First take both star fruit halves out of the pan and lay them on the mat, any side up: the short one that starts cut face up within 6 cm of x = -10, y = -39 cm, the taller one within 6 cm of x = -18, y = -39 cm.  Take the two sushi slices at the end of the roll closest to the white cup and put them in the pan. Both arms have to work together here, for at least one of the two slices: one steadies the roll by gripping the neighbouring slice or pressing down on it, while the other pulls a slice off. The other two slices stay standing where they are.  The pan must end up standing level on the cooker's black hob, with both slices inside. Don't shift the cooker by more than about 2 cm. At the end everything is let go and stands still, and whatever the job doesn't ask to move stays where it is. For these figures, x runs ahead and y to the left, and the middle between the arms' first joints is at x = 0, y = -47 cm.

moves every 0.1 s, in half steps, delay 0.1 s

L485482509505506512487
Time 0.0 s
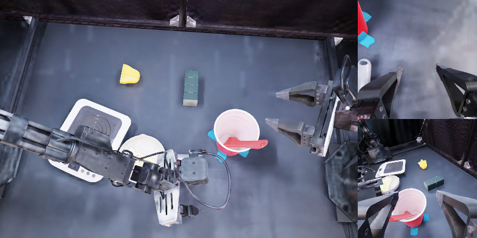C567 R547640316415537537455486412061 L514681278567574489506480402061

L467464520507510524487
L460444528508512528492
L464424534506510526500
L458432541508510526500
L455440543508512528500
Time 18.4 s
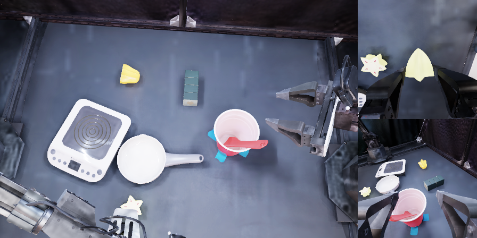C567 R547640316415537537455486412061 L475679250499600500494500400046

L494520494
L494520494
L494520494
L494520494
L494512494
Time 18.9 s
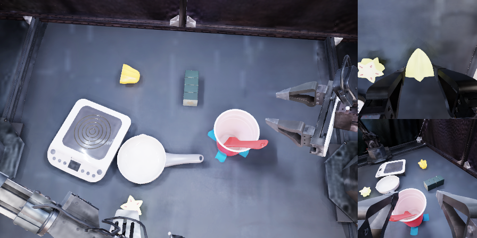C567 R547640316415537537455486412061 L475683250499600500494500400046

L494506494
L494504494
L494502494
L496502496
L496502496
hold
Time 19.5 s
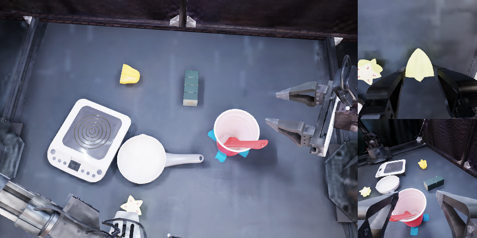C567 R547640316415537537455486412061 L475684249499600500494500400046

hold
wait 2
R491504511490506493500 L500498500500500500516
R481506523477512485500 L500498500500500500516
R474506532471518480500 L500470500500500500514
R472506538469520480500 L500440500
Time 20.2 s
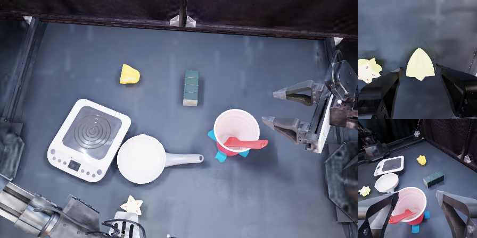C567 R545642318419545537451481415061 L474684249498600500493500400059

R472506538471518478500 L508414506498510498500
R472502538469518480500 L516398507496522494500
R472502536467520480500 L528412532496530494500
R470500536469520480500 L535430556498532494500
R470502536469520480500 L545454575498532494500
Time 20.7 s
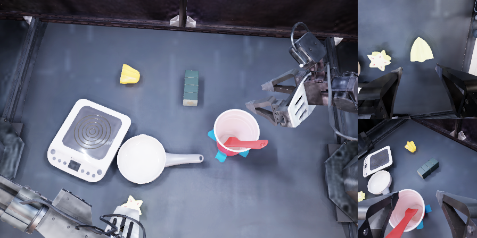C567 R540644325433566534436472429061 L474673252495600502478501402060

R472502536469520480500 L547468581498532494500
R474502536469520480500 L545476581500532494500
R472500536469518482500 L545478581500532494500
R474502534471518482500 L545480581500534494500
R474502534469520482500 L543484584500534496500
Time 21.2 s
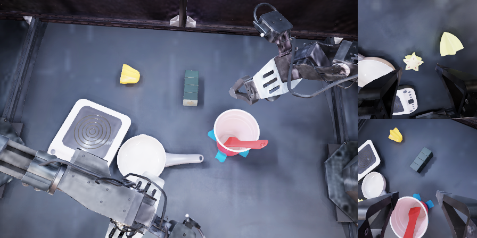C567 R534647331450584524422469446061 L481670269495600503452500412060

R474504532469520482500 L543488584500532496500
R474502534471520482500 L543492584500532498500
R474504532471518482500 L541496584500532498500
R474504530471518482500 L541496584500532498500
R476504530469520482500 L541496584502534498500
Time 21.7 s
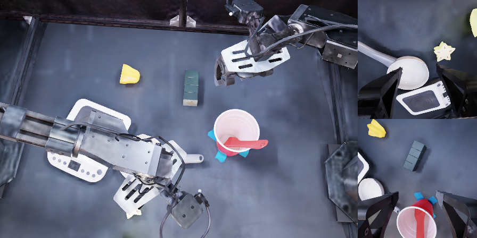C567 R528652337468594508410472465061 L488670286496600504430500429060

R476506530469520482500 L541494586502534498500
R478506529469520484500 L541494586502534498500
R478506527471520484500 L541496586500532498500
R476506526471518484500 L539496586500532498500
R477506523471518482500 L539494588502532498500
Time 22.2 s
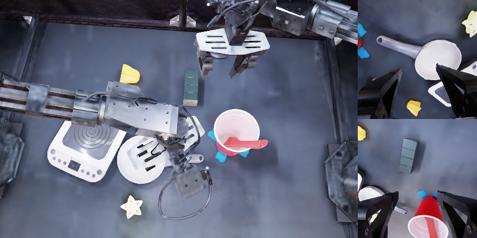C567 R523657343483598487403481485061 L495671303497600505412500452060

R479508523471518482500 L539494586502534498500
R479508523471518484500 L539494586502534498500
R479508521471518484500 L539494588502532498500
R479506519469520484500 L539492588502532498500
R479508521479514489500 L535492584500530498500
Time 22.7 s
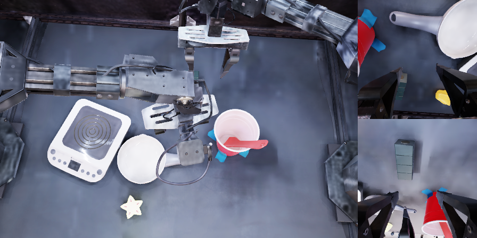C567 R518664347496594466400496502061 L502672320497600507402499478060

R479510521488508495500 L530490572500526498500
R479506519496504500500 L526490561500520496500
R489492513 L518490539500512496500
R489488513 L516488533502510496500
R489488513 L516488529502510498500
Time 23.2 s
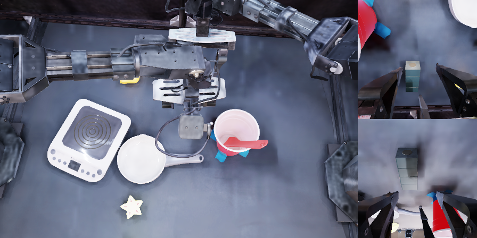C567 R515671350500590457400503506061 L507673332498600507400499496060

R489492513 L516488533502510498500
R491488511 L512488533500508496500
R491486511 L512488529500506496500
R491484513 L512488529500506496500
R491482513 L512488525500506496500
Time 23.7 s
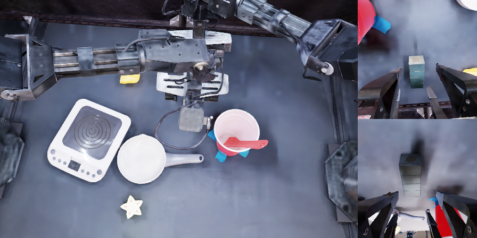C567 R513675351500590457400503507061 L509673336498600508400498504060

R491484511 L511486523500506496500
R492480508 L509486519
R494474508 L507486516
R496470504 L505486512
R496470504 L507486510
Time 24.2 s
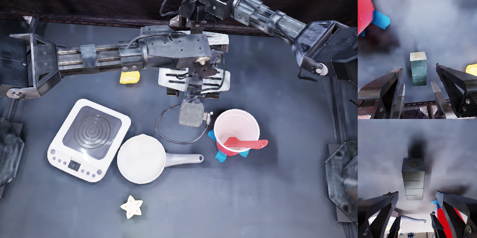C567 R512677352500590457400503507061 L510673338499600508400498507060

R496470506 L504488508
R496472504 L504490508
R498474504 L502492506
R500480504 L502494502
R500488502 L502496502
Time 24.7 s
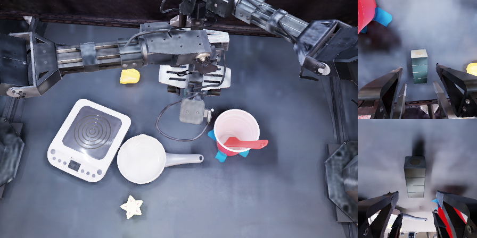C567 R512674352498591458400501507061 L510672339500600508400500506060

R500494502 L500496500
hold
hold
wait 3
R496520492 L494520506
R493536482 L491538513
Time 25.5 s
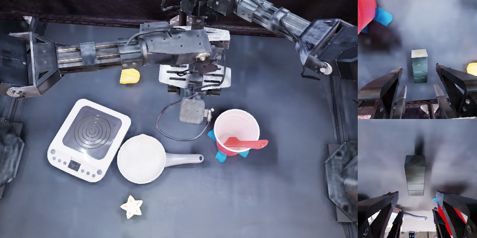C567 R511673353498591458400501507061 L511672339500600508400500507060

R495536480 L491536513
R497532480 L495530510
R497532478 L496530504
R497536476 L498536500
R499536476498496498500 L494540502
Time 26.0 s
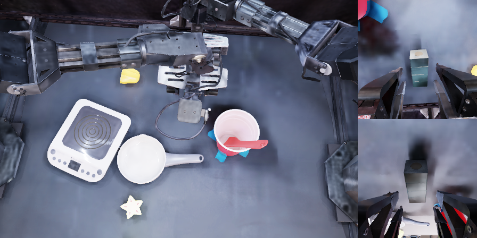C567 R511679352496591459400500509061 L510677342502600508400501506060

R499532478498496496500 L494538502
R499530480496496496500 L494536500
R501530480496496496500 L494534500
R501536480496496496500 L494536500
R501540480496496496500 L494536500
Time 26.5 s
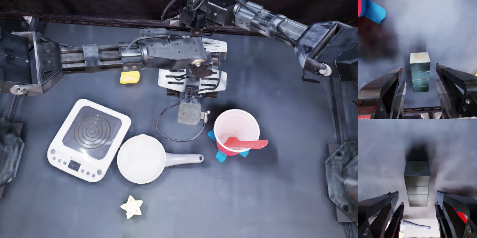C567 R510681351496591459400500509061 L510681342502600508400502507060

R501542478496496496500 L492536500
R503540478496496496500 L492530500
R503534480496496494500 L492526500
R503530482496496494500 L494518500
R503526482496496494500 L494518500
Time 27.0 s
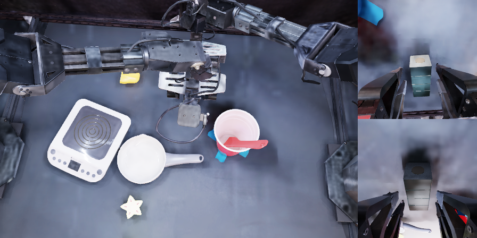C567 R510683350495591459400499509061 L510684342502600508400501507060

R503526484496496496500 L494514502
R503526484496496496500 L496508500
R503520486498496496500
R502512492
R502508496
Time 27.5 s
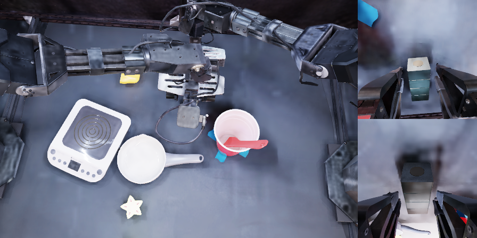C567 R510686348498591458400501507061 L509686342500600508400500507060

R502504498
hold
hold
hold
hold
R500500502500500500460 L500500498500500500460
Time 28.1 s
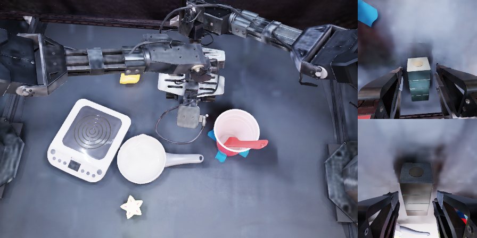C567 R511687348498591458400501507061 L509686342500600508400500507060

R500498502500500500460 L500500500500500500460
R500498502500500500460 L500500500500500500460
R498500502500500500464 L500500500500500500465
R498500502500500500464 L502500500500500500465
R498500502500500500465 L502498500500500500465
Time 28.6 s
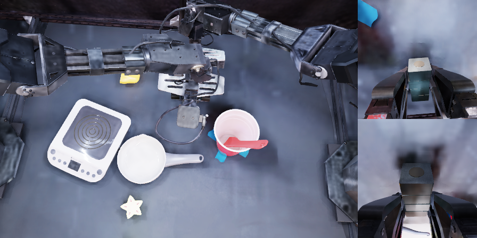C567 R511687348498591458400501507036 L509686342500600508400500507036

L499474490
L501448478
L501426478
R504500504 L505402482
R504498504 L499398476504490492490
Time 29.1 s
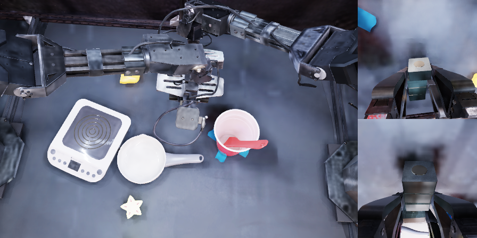C567 R510687347499591458400501506036 L508683340497600507400496507036

R502498504 L488406465504480492490
L475428449502470492490
L460452440502464496490
L454468437500460496490
L454474435502460496490
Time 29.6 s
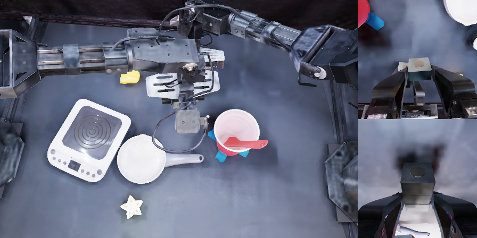C567 R510687348498591458400501507036 L502671332496600508401497484036

L454478435502460496490
L454482437500460496490
L454482437500460496490
L452482437500458496490
L452484437500458496490
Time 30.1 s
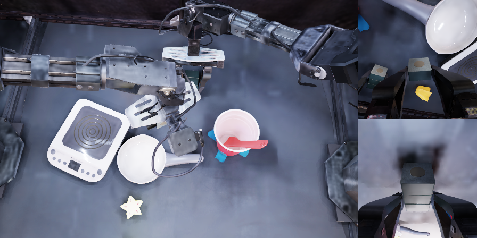C567 R510687348498591458400501507036 L491669320493600507412498452036

L454484435500460496490
L454490435500460496490
L452494437500460496490
L461516446500460498490
L469534456500460496490
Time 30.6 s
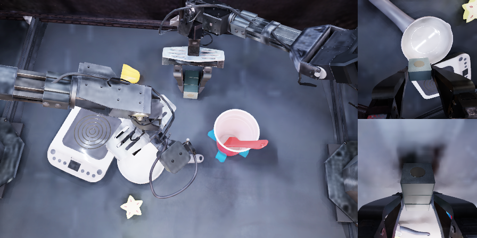C567 R510687348498591458400501507036 L479669306492600505436498423036

L482526473500476498490
L495520486500490496490
L502518492
L502528494
L502534496
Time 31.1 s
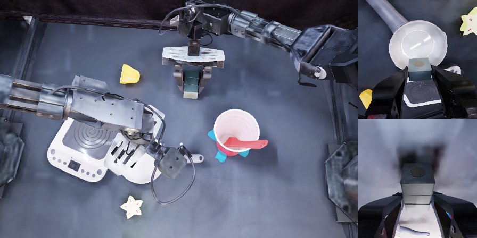C567 R510687348498591458400501507036 L477675303493600504445500416036

L500530496
L498530496
L498526496
L498528494
L500526496
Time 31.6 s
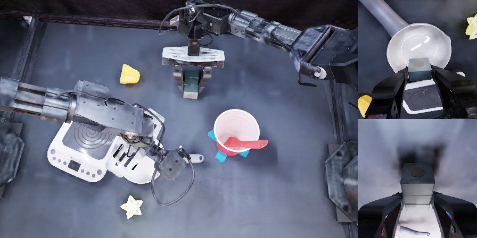C567 R510687348498591458400501507036 L477680303493600504445500416036

L500524496
L498524496
L498522496
L498516496
L498512496
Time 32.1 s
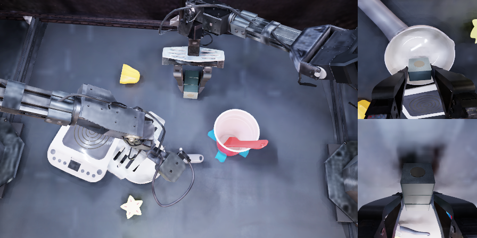C567 R510687348498591458400501507036 L477683303493600504445500416036

L498510496
L498508496
L498508496
L498508496
L500504496
L498504496
